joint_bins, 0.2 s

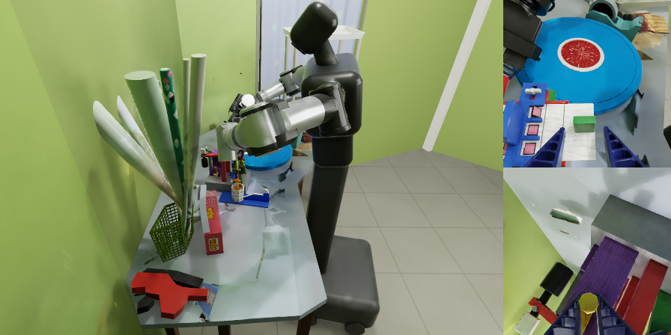R joints -46 -52 54 -85 -111 30 -10, 451 -47 126, 34 72 -61, -86 -2 -50, 15. L joints -78 78 -94 -112 -16 -31 2, 299 42 232, -6 -87 -50, -99 -2 16, 35. Camera 58 1124 886, 17 -81 -57, -98 -20 0

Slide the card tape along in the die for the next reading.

128 128 128 128 128 128 128 0 128 126 128 128 128 130 127 88
